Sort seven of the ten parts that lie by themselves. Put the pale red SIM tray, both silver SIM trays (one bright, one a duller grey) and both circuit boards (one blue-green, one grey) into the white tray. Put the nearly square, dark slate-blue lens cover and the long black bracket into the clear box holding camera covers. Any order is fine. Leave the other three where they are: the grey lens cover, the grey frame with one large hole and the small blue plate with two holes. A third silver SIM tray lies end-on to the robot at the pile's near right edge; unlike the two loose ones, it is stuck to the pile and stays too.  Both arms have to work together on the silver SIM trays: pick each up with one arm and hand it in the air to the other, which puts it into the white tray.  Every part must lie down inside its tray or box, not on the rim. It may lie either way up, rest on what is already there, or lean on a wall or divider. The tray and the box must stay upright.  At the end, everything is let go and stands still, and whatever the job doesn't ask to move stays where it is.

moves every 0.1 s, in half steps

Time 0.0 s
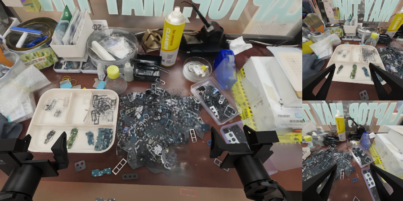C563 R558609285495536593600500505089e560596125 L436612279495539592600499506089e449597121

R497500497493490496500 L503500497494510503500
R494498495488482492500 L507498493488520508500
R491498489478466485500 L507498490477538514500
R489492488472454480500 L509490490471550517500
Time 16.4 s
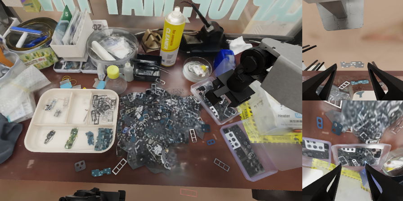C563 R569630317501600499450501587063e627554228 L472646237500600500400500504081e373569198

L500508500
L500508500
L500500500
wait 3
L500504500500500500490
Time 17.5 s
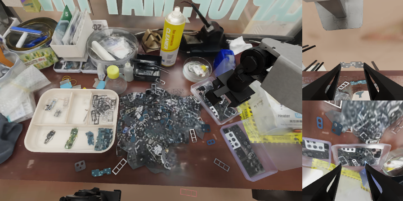C563 R569630317501600499450501587063e627554228 L471647238499600501400499504059e373569198

L504504496499500499492
L503502500500500497492
L501502499500500497492
L503492497
L504482498
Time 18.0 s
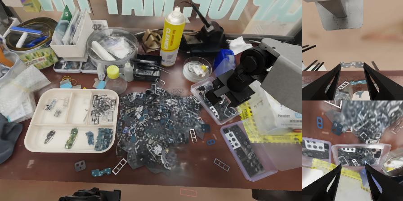C563 R569630317501600499450501587063e627554228 L472646237500600501400500504059e373569198

L500460500
L500440500
L497456506
L496480513
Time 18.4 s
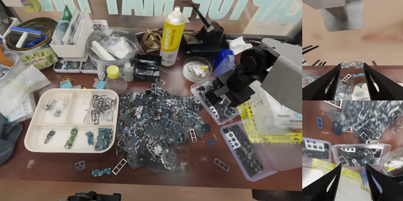C563 R569630317501600499450501587063e627554228 L473638236501600500400501505059e371567199

L496496507
L497498503
hold
R496498480500494500500 L488496519
R495498461500490500500 L479494535
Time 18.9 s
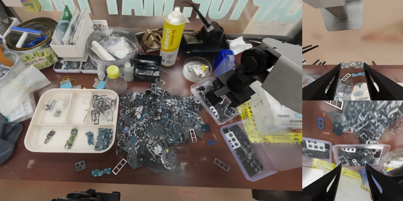C563 R569629316500600500449500586063e628553227 L472638237501600499400501504059e371566199

R494498427500482500500 L462488568
R494504400500478500500 L449482592501498501490
R493506386499474499505 L436476615
R497502387499474499505 L428476627
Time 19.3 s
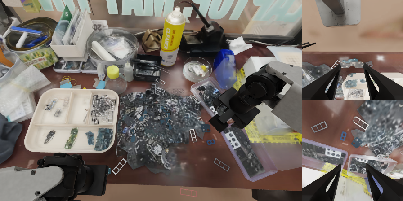C563 R567629297500600499436501577066e636550218 L462635255501600499400501504059e368561203

R493498391500474500500 L426476630501498501490
R493498391500474500500 L426474630
R493498388500474500500e535484443 L436490615501498501490
R492500387500474500500e533484443 L447506600
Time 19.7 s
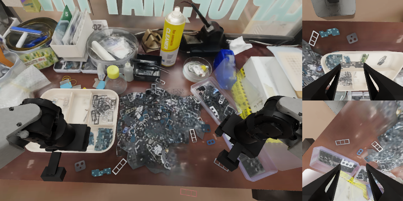C563 R565628276501600500423500564067e644546208 L447632279500600500400500502059e367556209

R492512401499478499505 L470536559
R493520418497482500505 L494558522
R497522459500490500500 L508556497
R498526482 L511548488
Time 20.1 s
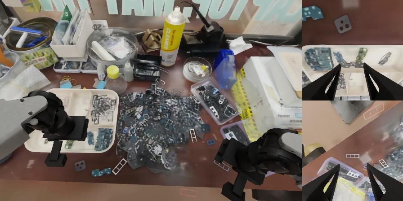C563 R564632262501600499417502556072e647544202 L444641285500600500400500501059e370557211

R498522496 L505530494
R497518500 L503518500e501492511
R496512499 L501510499e498488511
R493506499 L500498506
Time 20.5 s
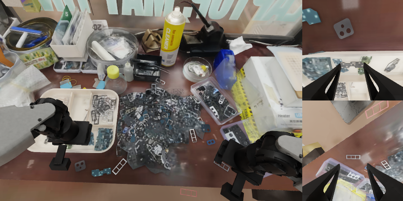C563 R564634262501600499417502556072e647545201 L445645284500600499400500503059e370558212

R494502500 L500494508
R494502500
R494502500
R494502500
R496502502
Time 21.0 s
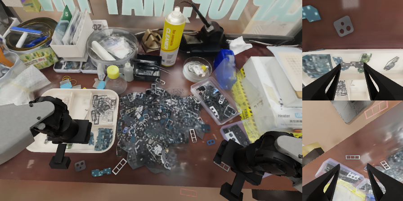C563 R564634262501600499417501556072e646545202 L445644284500600500400500503059e370557212

R497502500
hold
hold
hold
R503510500 L500500500500498500514
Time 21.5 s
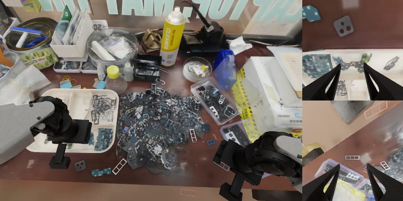C563 R564634262501600500417501556072e646546202 L445644284500600500400500502060e370557212

R507522501 L500500500500498500514
R506528500 L500480500500500500510
R503530497 L500462500
R499528499 L500444500e482464511
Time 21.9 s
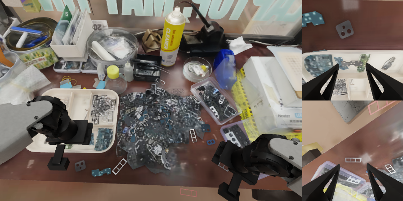C563 R565640262501600500417501556072e645547201 L446642283500600498400500502070e369556212

R497528500 L499430507e479458514
R499522501 L496436513
R499516499 L496454513
R499506499 L499480501
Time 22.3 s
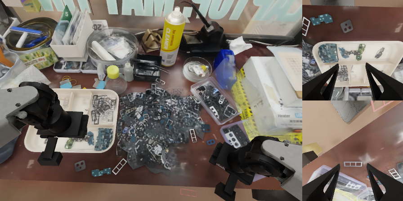C563 R564644262501600500417501556072e644549202 L445631285500600500400500502070e367550214

L500494497
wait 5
R500502500
R501506501
R500508500
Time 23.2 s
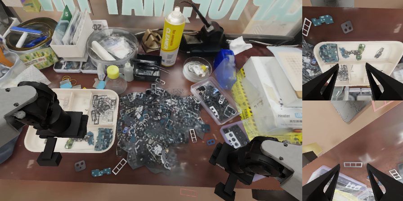C563 R564644263501600500417501556072e644549202 L445630285500600500400500502070e366550214

R500510500
R500510497
R500510497
R500510497
